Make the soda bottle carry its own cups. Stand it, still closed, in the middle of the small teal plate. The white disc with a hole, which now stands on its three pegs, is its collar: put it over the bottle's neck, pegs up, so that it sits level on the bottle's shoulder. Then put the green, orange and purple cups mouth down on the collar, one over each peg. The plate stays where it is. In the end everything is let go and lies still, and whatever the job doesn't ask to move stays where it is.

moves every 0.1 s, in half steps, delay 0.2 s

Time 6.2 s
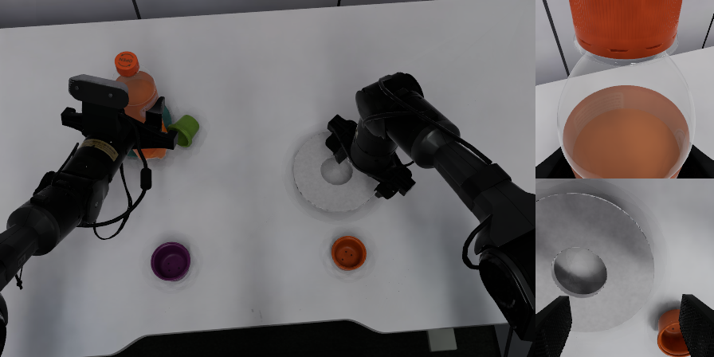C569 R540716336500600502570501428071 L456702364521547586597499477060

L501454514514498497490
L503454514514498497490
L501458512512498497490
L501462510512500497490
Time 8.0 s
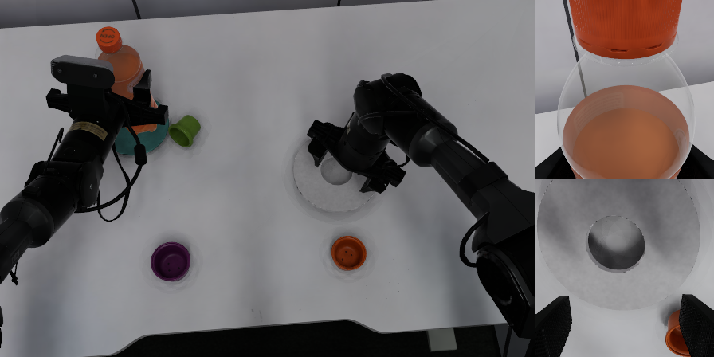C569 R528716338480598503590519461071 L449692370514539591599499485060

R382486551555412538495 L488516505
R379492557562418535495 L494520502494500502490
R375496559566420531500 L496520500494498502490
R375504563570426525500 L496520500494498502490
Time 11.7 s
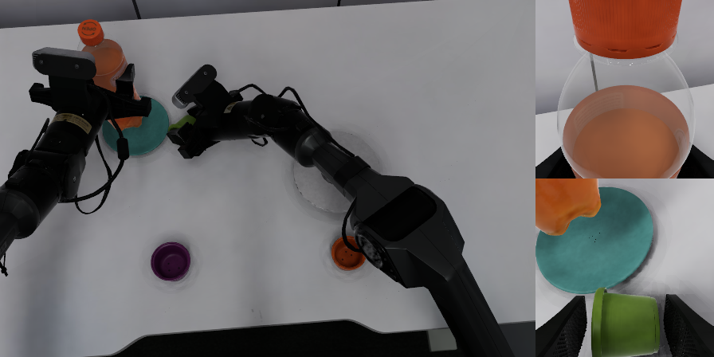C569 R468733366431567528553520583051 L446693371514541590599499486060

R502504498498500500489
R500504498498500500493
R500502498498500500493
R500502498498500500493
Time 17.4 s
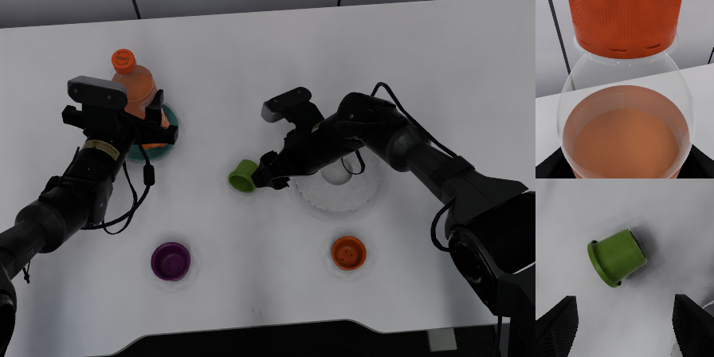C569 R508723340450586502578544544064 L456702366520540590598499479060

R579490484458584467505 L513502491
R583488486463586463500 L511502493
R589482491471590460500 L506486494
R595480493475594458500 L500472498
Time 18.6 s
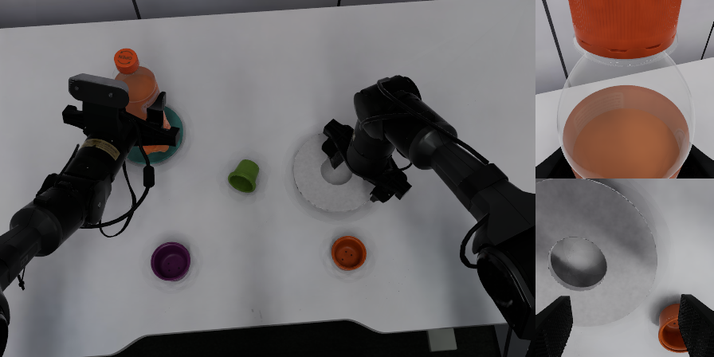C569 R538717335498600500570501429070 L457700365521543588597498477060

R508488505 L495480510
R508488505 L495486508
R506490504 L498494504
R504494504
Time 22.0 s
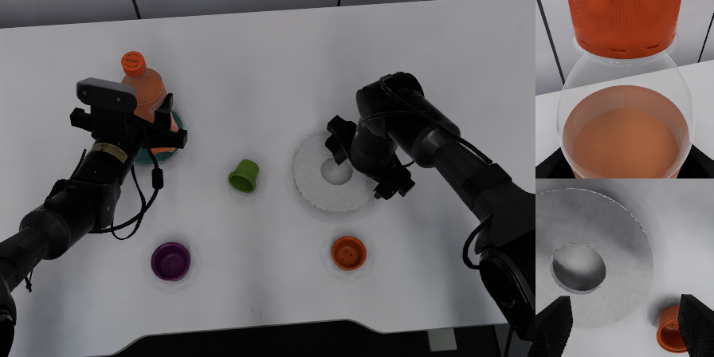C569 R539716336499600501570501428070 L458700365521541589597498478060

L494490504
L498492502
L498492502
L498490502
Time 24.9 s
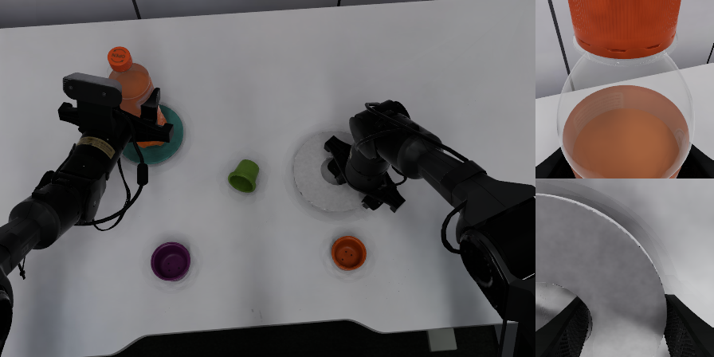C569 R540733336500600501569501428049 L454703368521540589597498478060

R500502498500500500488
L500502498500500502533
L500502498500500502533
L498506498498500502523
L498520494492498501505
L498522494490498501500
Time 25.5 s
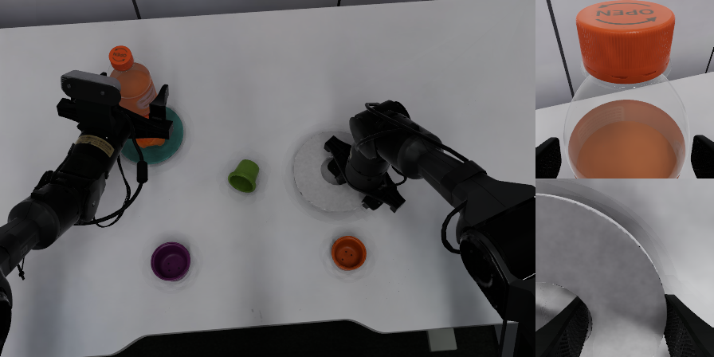C569 R540733336500600501569501428049 L454700369522536591597499477089

L498522494492500501500
L498518494494500502500
R500494500 L500512496
R500486500 L502510496
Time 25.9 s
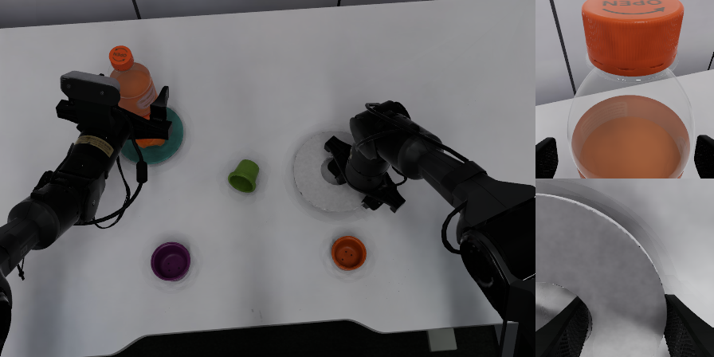C569 R540733336500600501569501428049 L454701368521538590598498478091

R496474496498496502490 L496504474
R490462493500490504490 L490498451
R475444488501476510490 L486486421500504506500
R461428485503466516490 L487470405505508508500
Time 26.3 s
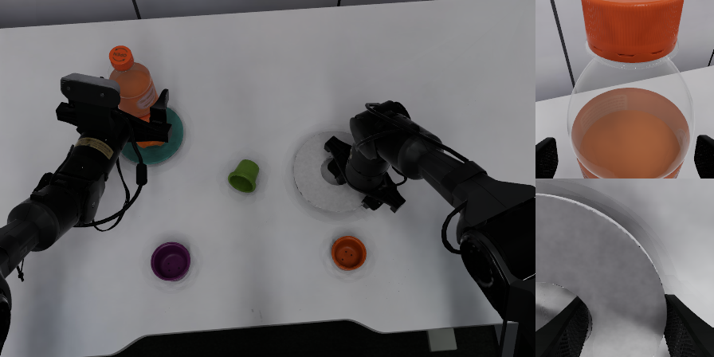C569 R540733335500600501570501428049 L453702366521540589598498478091

R449418480504456522490 L515460409521530536491
R438414475506448525490 L540458417534552561491
R436414471510444527490 L565460431544568580480
R436416471512444527490 L577462440550572586484
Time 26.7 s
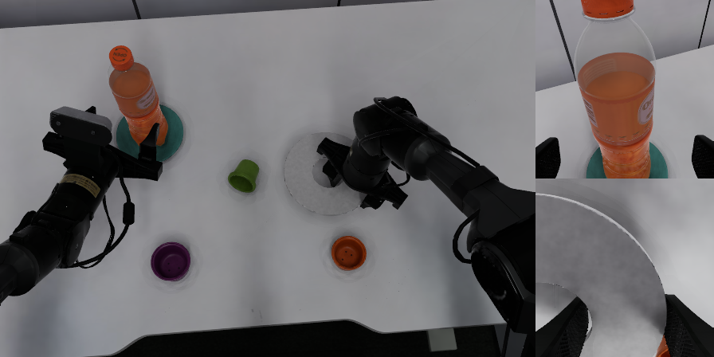C569 R534724332490600499582508444049 L453698350526539589593514467083

R442422472512448525490 L585468440554574584478
R448428472510452523490 L591474439556576580485
R458434473510460521490 L591480431558576577480
R464438475509466519490 L592484425561578573486
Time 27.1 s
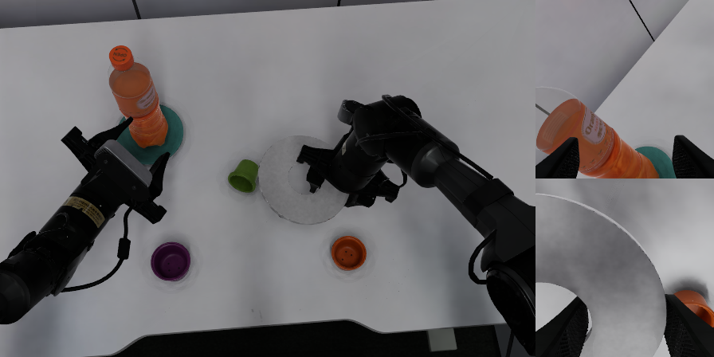C569 R527716329479598500592520467049 L463694342542533584561558446058

R469444480509472517490 L589488414565578569488
R473450484507476513490 L585492408567578565494
R481460489505484510490 L575494405564572555500
R486468493506490506490 L565496407559566547500
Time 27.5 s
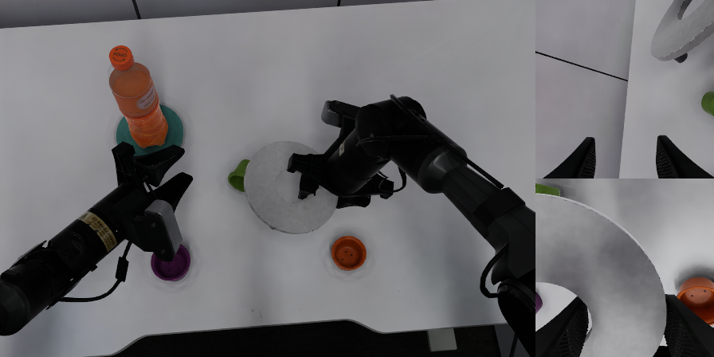C569 R523710325471596499594528483049 L477692331564529571507590456038

R488470497506496506490 L550498420546552534500
R490472497504496504490 L537498431536542525500
R490472497504496504490 L524498454521526514500
R490472497504496504490 L514498471512514505500
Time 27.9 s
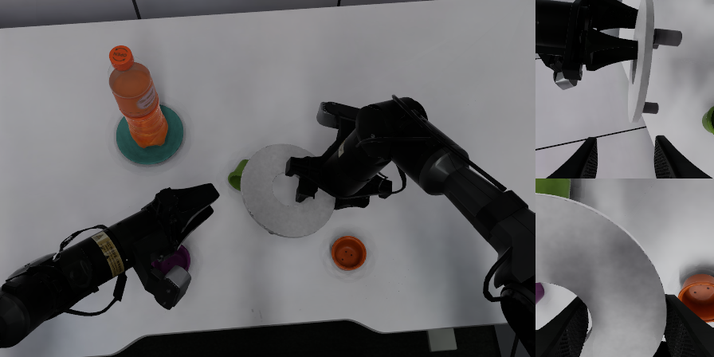C569 R522709324470595498595530488049 L487692317579529554471595491036

R490476501504498504490 L509496483504508500500
R492482503 L507496486
R496488506 L507496488
R498494504 L507496490
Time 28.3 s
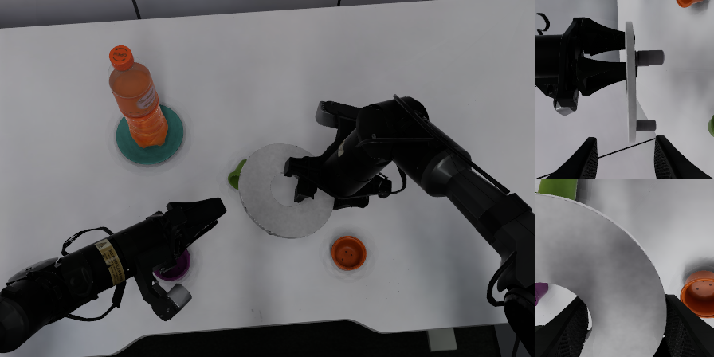C569 R521707324469595498594531489049 L488692315581529551467594497036

L505496492
L502498494
L502500496
hold
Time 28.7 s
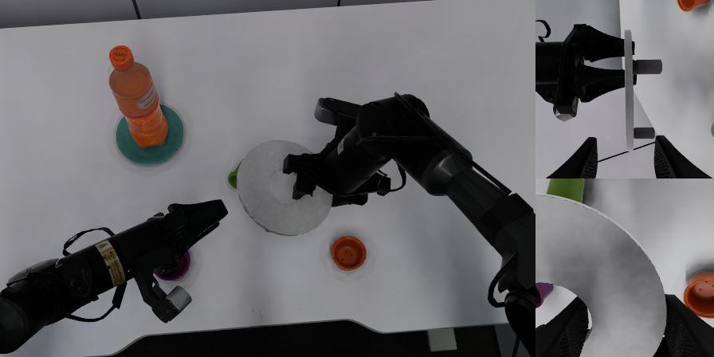C569 R520706324468595499594532489049 L489691314582528550468595498036

hold
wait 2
L521510514
L544520527500500498500
L557524542500500498491
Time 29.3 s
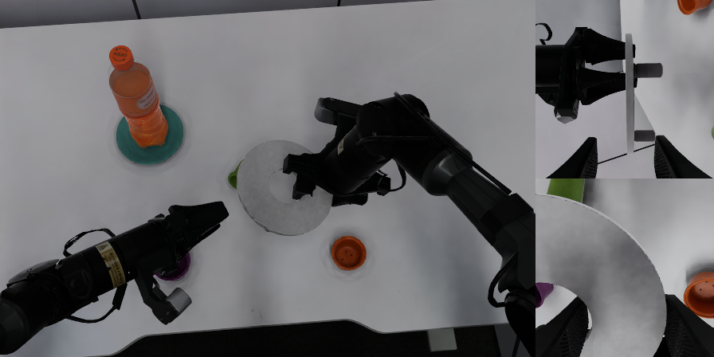C569 R520706324468595499594532489049 L490692313582528549468595498036

L560522553502498498491
L547516546502498500492
L533514535
L516510525
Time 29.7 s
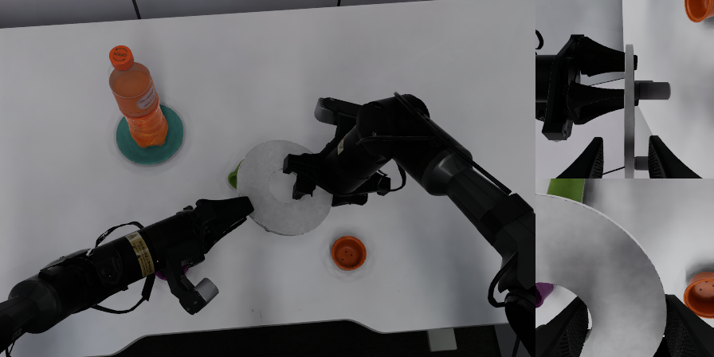C569 R520706324468595499594532489049 L499695317584527548470595498027

L507508519
L501506514502496502475
L501506512502496502475
L501504512502498502489
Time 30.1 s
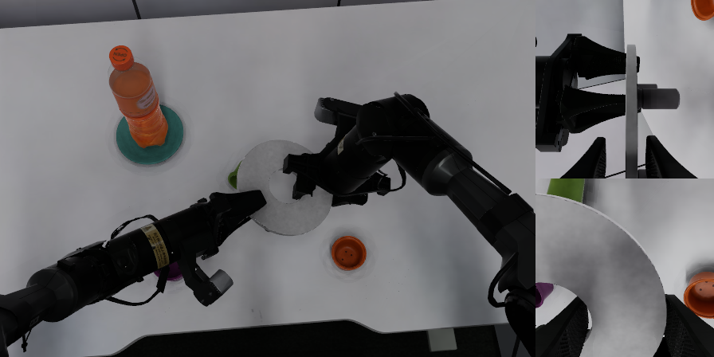C569 R520706324468595499594532489049 L502696319583527548470595498011

L501500510500498500493
R498502496 L499498510500498500493
R496502496 L497498508500498500493
R496502496498500500521 L498498506
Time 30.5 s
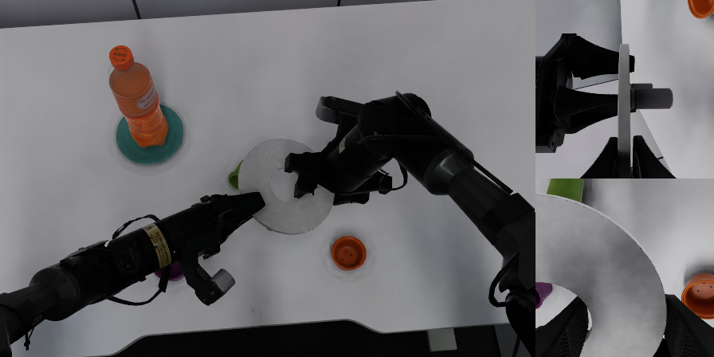C569 R521706325468595500594532489049 L502697320583528548469595498007

R496502496498500500521 L498498506
R498502496498500500514 L498498504
R504502500 L500494500
R506502502 L502492498
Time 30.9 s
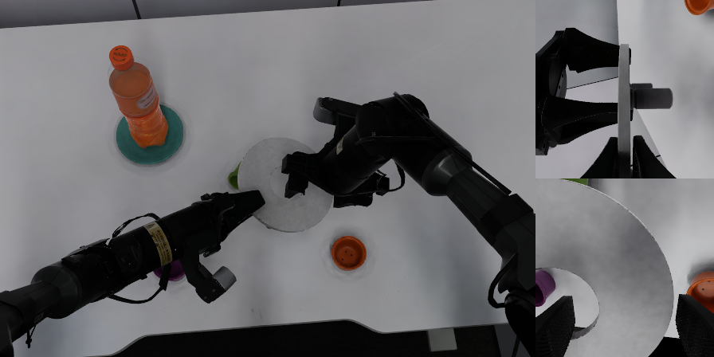C569 R520705324467594499594533490068 L502698321582529549468595497007

R506502502 L502492498
R506502502 L502492498
R514480503 L502494498
R520456502 L502494498
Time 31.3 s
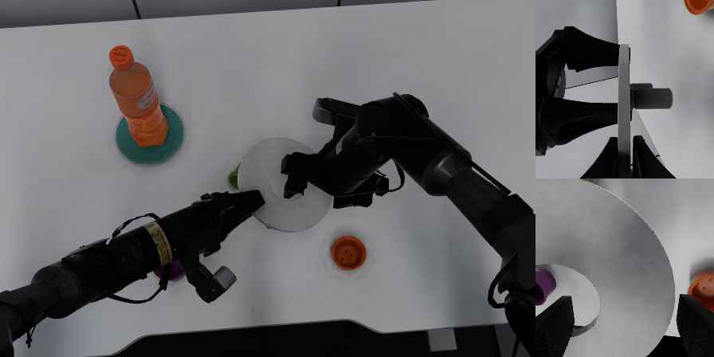C569 R520705324467594499594533490068 L502698321582529549468595497007

R525442492502498498500 L500496498
R527438484504496498500
R528450450508490497500
R526462420511484493500
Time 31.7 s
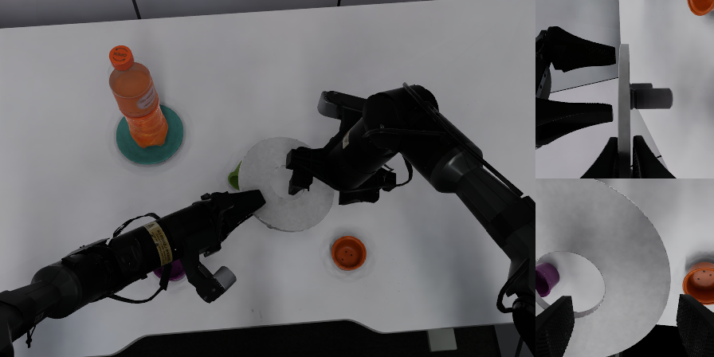C569 R522698323467594498594532491068 L502697321583528548469595497007

R537480386515478491500 L493494510485492489493
R542494367515472489500 L487486519472482478493
R556516368519470487507 L475476534449468458493
R563530380525468486507 L466464548434456443493
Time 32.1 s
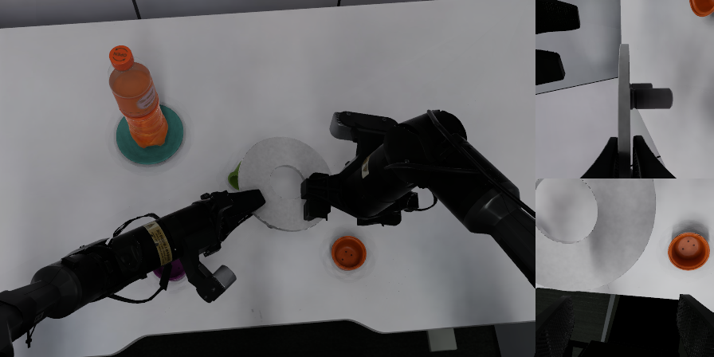C569 R528692306471596501596529503068 L502697321582528549473596490007

R562558422529470482509 L458456555425452430493
R559576460532470478506 L453454559422450424493
R530584528526480478507 L447456558424450420493
R506584579522488478500 L446456556424452416493
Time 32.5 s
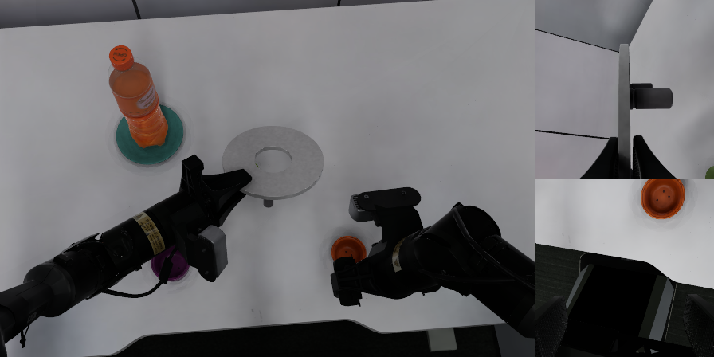C569 R537697290478597507596520521078 L497692328578523559506590457007

R487576597513494481500 L442456554428454412493
R481572595507496483500 L442454552431456411493
R480558573505496488500 L438454547435458407493
R484550553503494490500 L436454545437458405493
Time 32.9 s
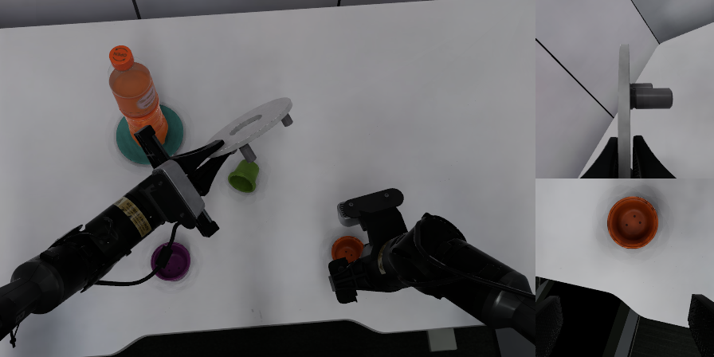C569 R538712301491599515596504529084 L487685338567516573561544434007

R490532531502494494500 L435454543441460401493
R495516518 L433454541445462400493
R497506512 L431454539450464396493
R499504510 L429456537452466394493
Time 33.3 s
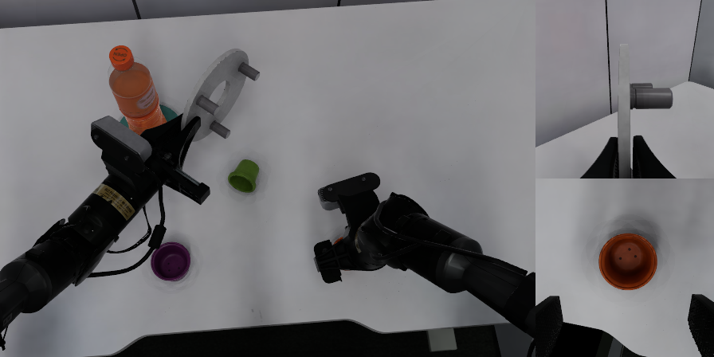C569 R536718306495599514595500530084 L477678346554510583583482448007

R499504508 L427456533456468390493
R499504508 L428458529460470391493
R500502506 L428462525466472389493
R500502504 L428466523470474391493
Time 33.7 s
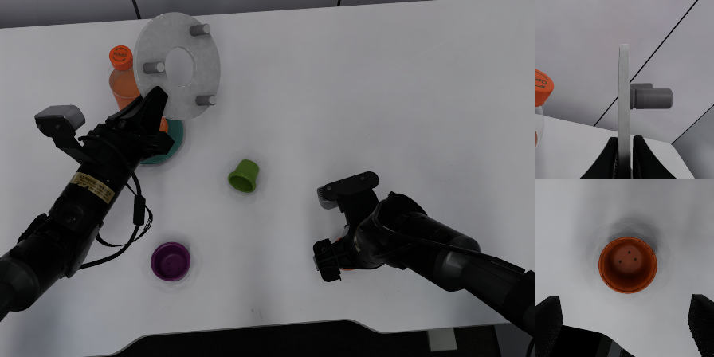C569 R536718307495599515595500531084 L467673351542505591567431472007

L437478517475478402493
L445484514481480412493
L463504509490488443493
L477520506496492468493
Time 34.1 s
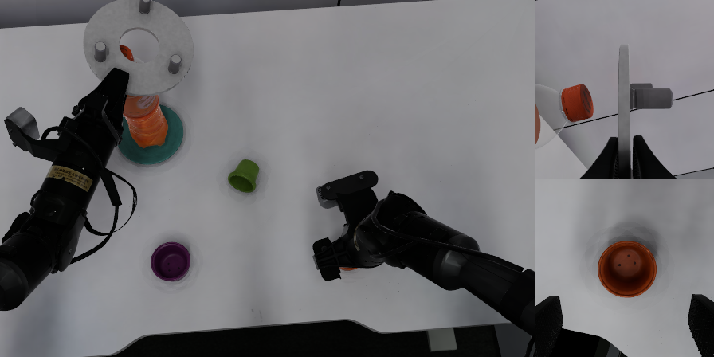C569 R536718307495599516595500531084 L456670354528502596519402496007

L492520503501498488493
L498522500
L500516498
L500512498
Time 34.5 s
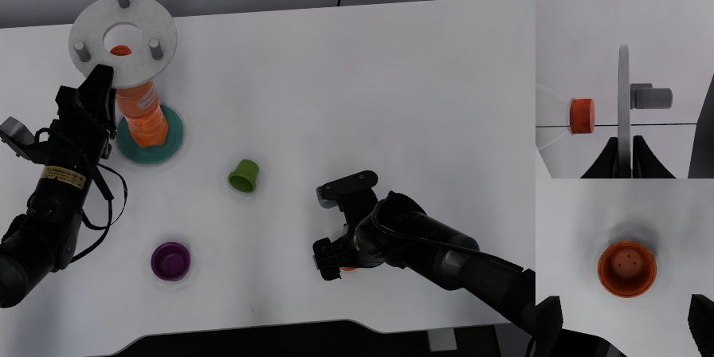C569 R536718308495599516595500531084 L452670355523498597498400498007

L500512498
L500514498
L500510498
L502508500
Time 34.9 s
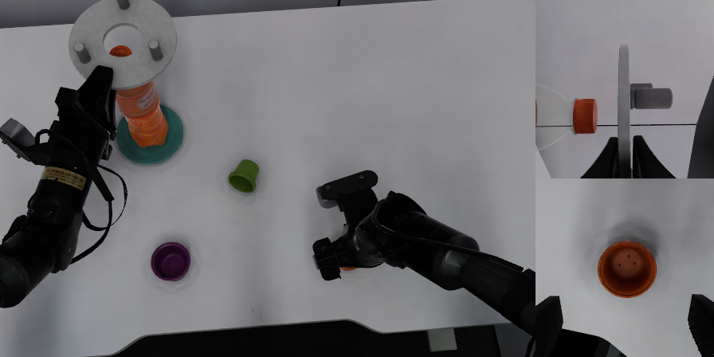C569 R536718308495599516595500531084 L452671355523498597498400499007

hold
hold
hold
hold
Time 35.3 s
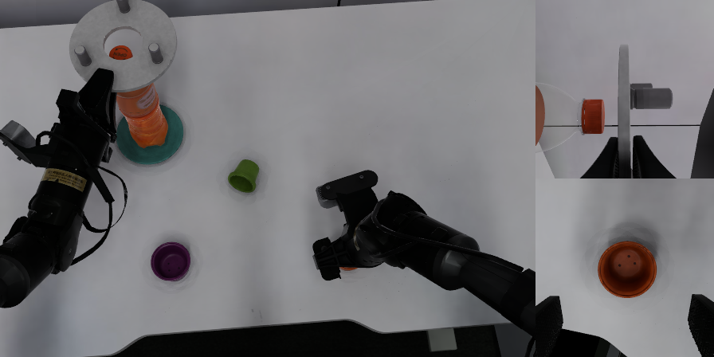C569 R536718308495599516595500531084 L452672355523499597498400499007

hold
R500520504 L492512497500500502493
R499540510 L484526495498498504493
R497564512 L484552497
R499578510 L490572497
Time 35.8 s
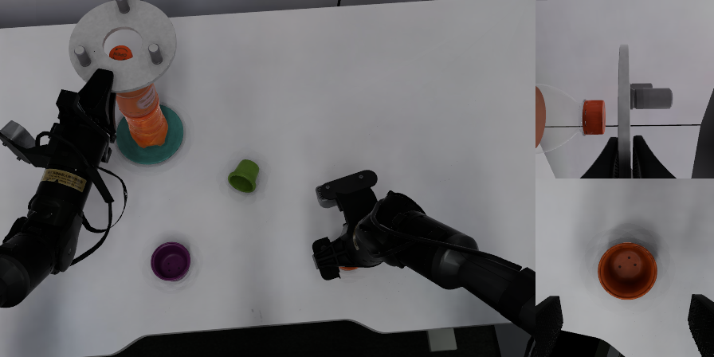C569 R535720309494599516595500531084 L451674355522499597499400499007

R502574506500502500489 L496566500
R504562504500502500489 L500552498
R504544500500504500490 L500530500
R504534498 L500518500
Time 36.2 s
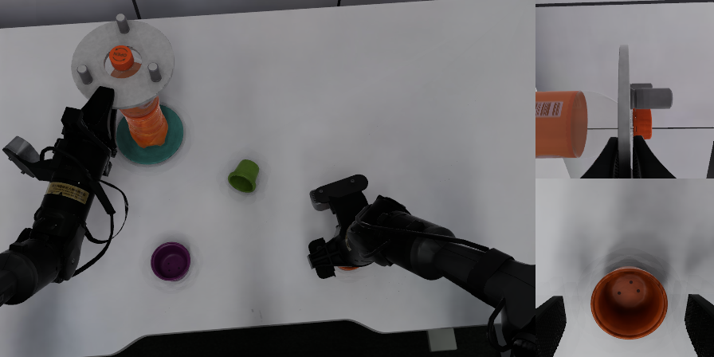C569 R535731311494598517595500532074 L449685355522501598500400501007

R504522494498502498494 L500514500
R507512492 L498512498
R507508490 L498510498
R507506490 L498510498
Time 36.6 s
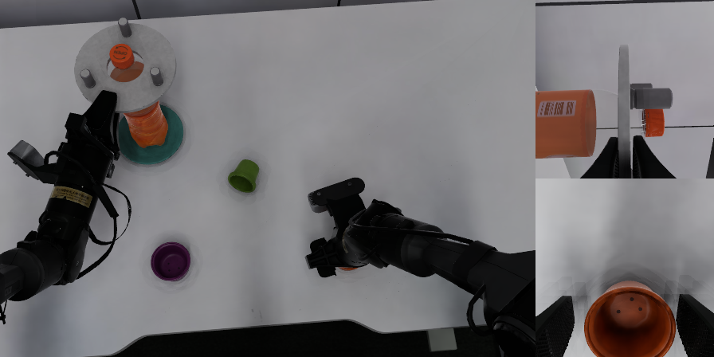C569 R534735312494598517595500532066 L450686355522499598500400499007

R507506490 L498510498
R507506490 L498510498
R507504492498502500474 L498510498
R504504494498502500475 L498510498
R502502498498502500487 L500508498
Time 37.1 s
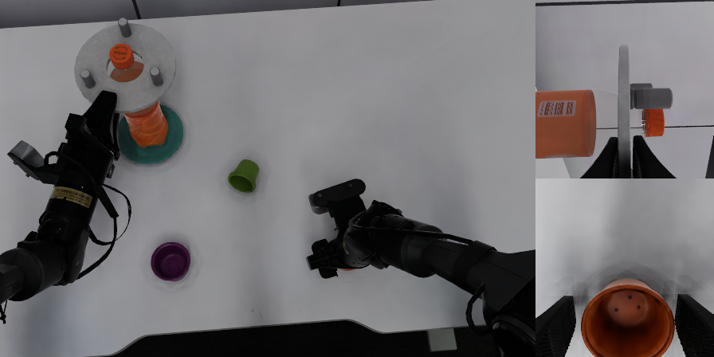C569 R535735311495599516595500532054 L450686355522499598500400499007

R500500498498502500488 L500508500
R500500498500502500488 L500508500
R502502498500502500488 L500508500
R500492498 L500508500
R500484498 L500506500
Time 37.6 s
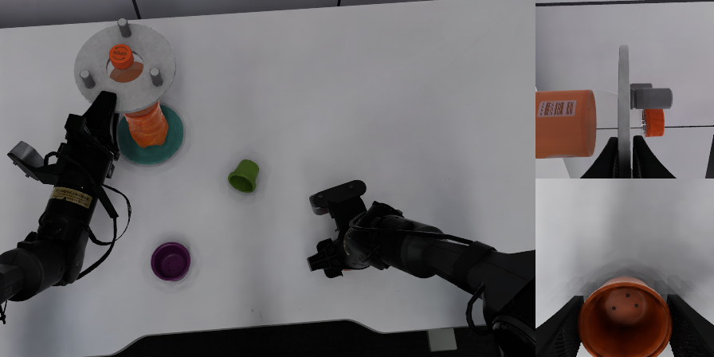C569 R535735311495599516595500531053 L449686355522499598500400499007

R490472505506500506490 L500506500496500502538
R479460514513498511490 L500506500498500502538
R460452523522498522490 L500504500498500502528
R448450530530496528490 L500494500502500500508
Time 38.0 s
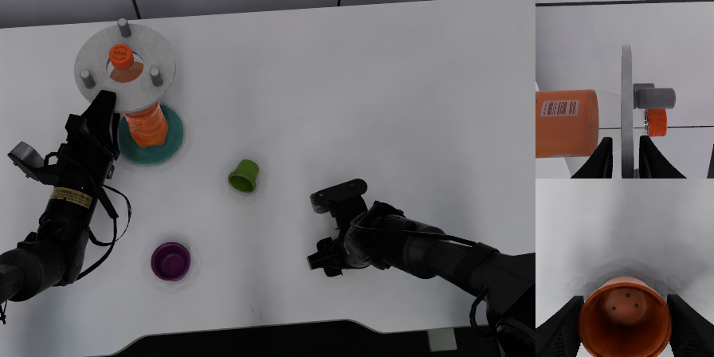C569 R535733312493598518595501531053 L449687355522501598501400501035

R433446535533496537490 L497494484
R427442537537494541490 L492494467
R425438532537494545490 L488494453
R424434528535494547490 L486484449
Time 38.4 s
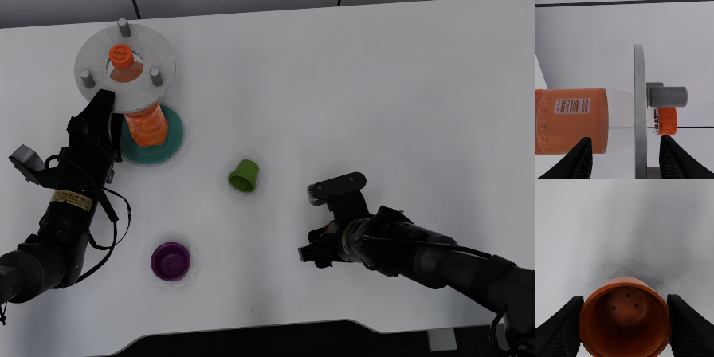C569 R528728316480593531594510531053 L449689353522503598501400503043

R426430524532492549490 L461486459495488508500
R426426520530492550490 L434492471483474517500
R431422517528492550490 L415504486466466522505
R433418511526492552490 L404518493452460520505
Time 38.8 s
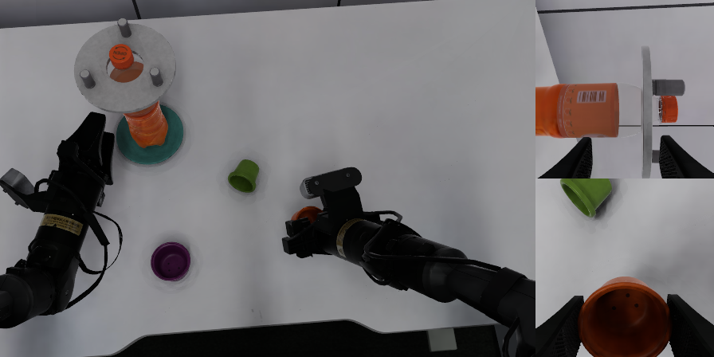C569 R516719321456577546588529536053 L444689345517508598505400507043

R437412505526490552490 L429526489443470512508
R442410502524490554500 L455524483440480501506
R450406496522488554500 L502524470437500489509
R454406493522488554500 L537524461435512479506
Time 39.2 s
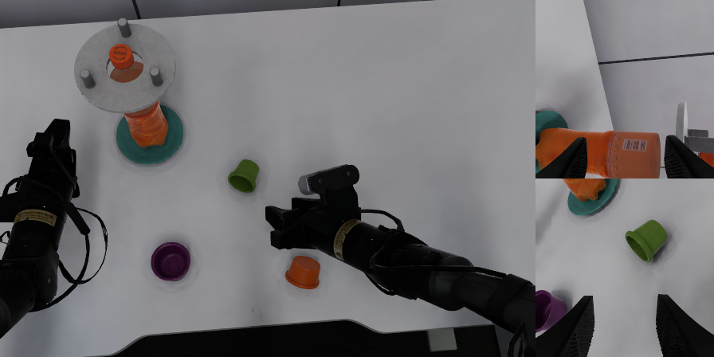C569 R508710322438559552579545542040 L432695343499535594512407535052

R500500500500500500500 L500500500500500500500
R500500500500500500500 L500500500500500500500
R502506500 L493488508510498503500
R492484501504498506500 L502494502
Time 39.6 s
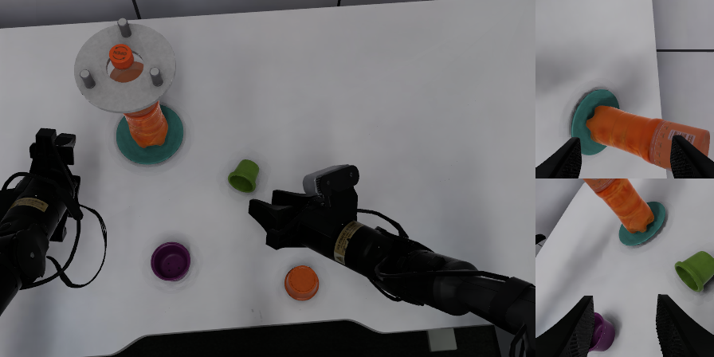C569 R504705321429547552570555546040 L432699339501556583508417556059

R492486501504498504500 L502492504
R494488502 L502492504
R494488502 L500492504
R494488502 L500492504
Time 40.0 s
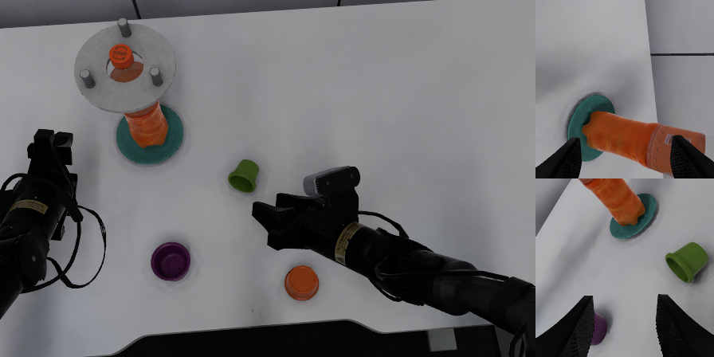C569 R503705321428546553569556546040 L432700338501556583509418556059

R505482510508500499500 L528498496501516510495
R517476519510504497500 L557506488498532522495
R532466532515508493500 L600518471499560542500
R543460539515512489500 L632530454500580558500
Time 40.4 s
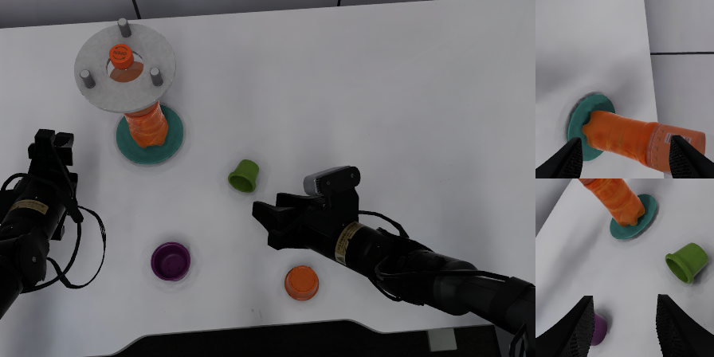C569 R504704322428545553569556546040 L434700338503556583512418556056

R547460540513514489500 L647536437503592566510
R545460538511514491500 L648536431509598567510
R536466531509512493500 L646534427513600565514
R530468524508510495500 L644536425517600563509
